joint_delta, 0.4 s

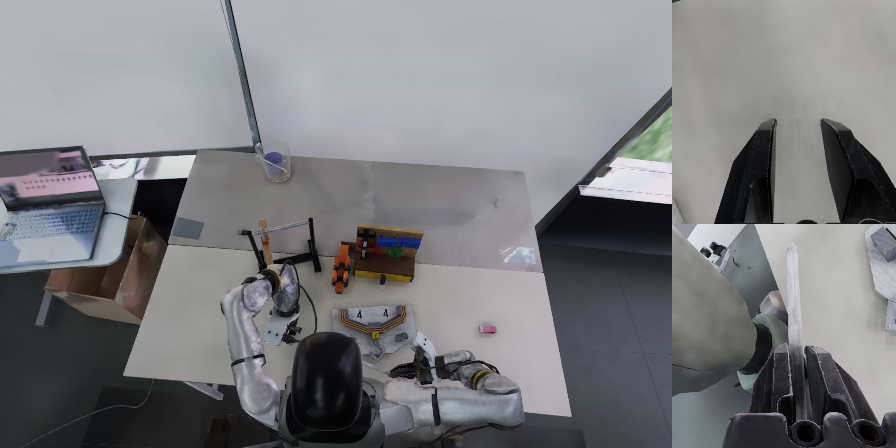R joints -55 -109 111 -22 76 -17 61, 98 -152 103, -7 88 -46, 72 -27 -64, 8. L joints -107 36 -133 19 17 -71 -20, 185 132 55, -43 6 -90, 29 96 -7, 23. Camera -90 -17 1136, 51 2 -86, 4 -100 0

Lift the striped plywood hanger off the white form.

R503491506515516496525492 L494456414573174528365501
